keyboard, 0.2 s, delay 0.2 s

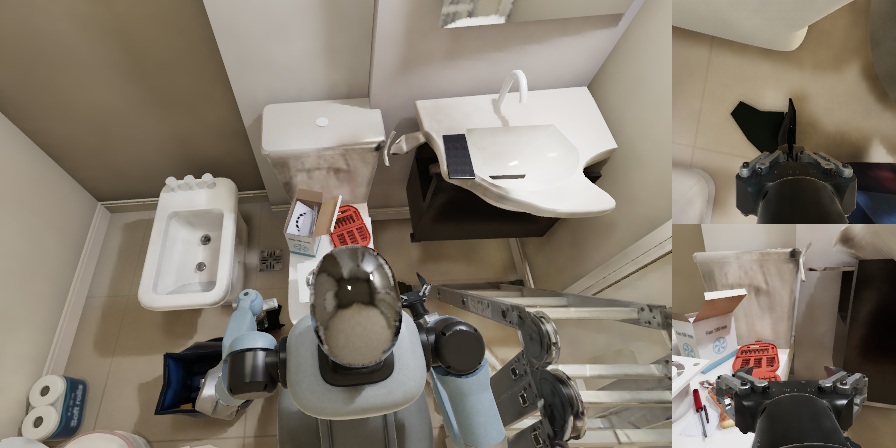R 196 1121 443, -25 27 93, 97 1 25, 104. L -339 1536 385, 0 100 -1, 25 -1 -97, 9. Camera 1694, -2 87 50, 100 2 0

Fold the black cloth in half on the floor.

L> a3 f7 w14 x9
